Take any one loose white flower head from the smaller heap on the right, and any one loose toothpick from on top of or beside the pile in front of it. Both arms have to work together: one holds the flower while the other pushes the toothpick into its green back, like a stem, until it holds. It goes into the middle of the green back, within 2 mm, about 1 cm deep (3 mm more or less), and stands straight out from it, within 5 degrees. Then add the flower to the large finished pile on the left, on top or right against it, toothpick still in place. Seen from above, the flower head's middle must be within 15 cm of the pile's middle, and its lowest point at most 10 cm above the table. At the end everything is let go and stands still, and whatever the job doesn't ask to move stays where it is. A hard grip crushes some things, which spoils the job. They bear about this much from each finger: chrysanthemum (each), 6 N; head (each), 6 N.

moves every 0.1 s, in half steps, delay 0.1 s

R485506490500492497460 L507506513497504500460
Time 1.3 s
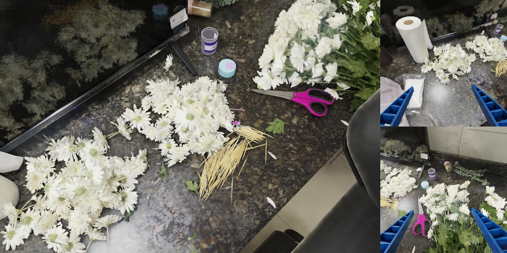C564 R601604369429557541547497588101e673602295 L445607237476556579595497531101e502606153

R469510481501484493460 L513512526496508502460
R445518466502470488460 L523520544493512502460e500468497
R430524459501462486460e500458526 L530526558490516502477e495458496
R415530449501454483460e497446536 L538536567487520503490
R412538444501452480469 L541536574487522503500
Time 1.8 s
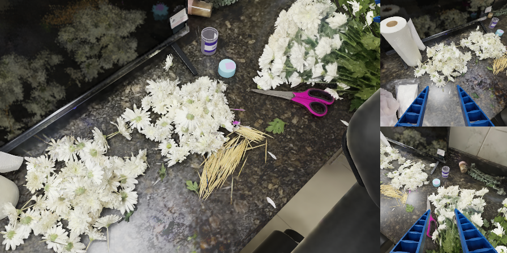C564 R589607362426562526526491596034e672597301 L450611247482560578598501522047e499601153

R408536442501450480485 L542538575487522503500
R408534442501450480495 L542536578487522503500
R407532440502450481500 L544536576487524503500
R407534440502448481500 L544538576486524504500
R407534440501448480500 L544538576486522504500
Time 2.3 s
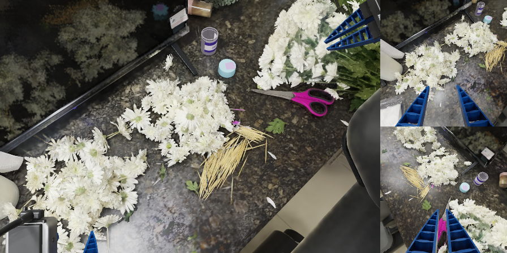C564 R566615348433574496481489598012e664584320 L460619266495567574600505502047e487591159

R410532443501450480500 L544538576486524504500
R410532443504450480500 L542538575487524503500
R410534443504450480500 L542538575487522503500
R414538441502450478500 L541540574486520504500
R418542439504450480500 L540544571486522504500
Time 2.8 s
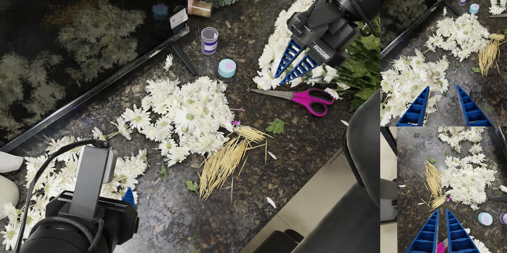C564 R543623334455585472439493579012e639568341 L471628286506575566598508482047e471576176

R433556433511452480500 L537552569487520503500
R447566426515454481500 L534558566490516502500
R462576420521452484500 L533564560490514502500
R471584418526454487500 L533568555492514501500
R481582418526458487500 L529568549493512502500
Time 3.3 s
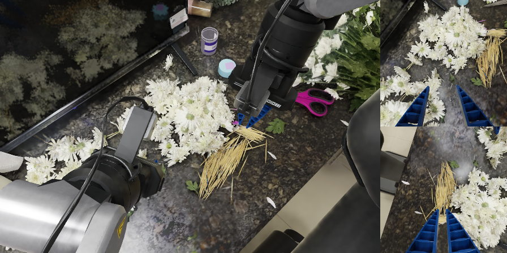C564 R529639316481594471411496546012e604560348 L480641303514580558594508466047e461566202

R488578423524460486500 L525566546493510502500
R489564437520466491500e393506473 L521554538493510502500
R490554448516472493500e409512473 L516544531494508501500
R493538461511480493500 L512530523
R494528472508486493500 L510524516497504500500
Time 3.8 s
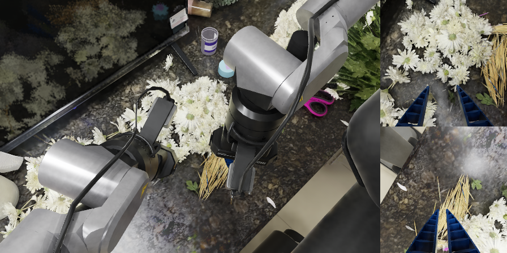C564 R525655300496599485402498518012e579560343 L485654314517583553591508459047e459565221

R494512488504492498500 L504514508
R500504497 L500504503
hold
hold
hold
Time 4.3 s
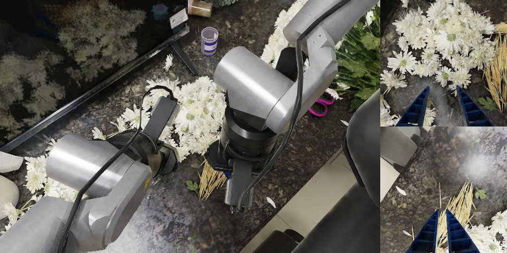C564 R525658298498599487401500513012e574560340 L486657315518584552590507457047e459566225

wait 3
R500502500 L502504501500498500495
R500506497 L502506504502498501495
R500508497 L503508503502502504495
R501508496 L503508503500502503495
R503506497 L504506501499500502495
R503506497 L503506503500500503495
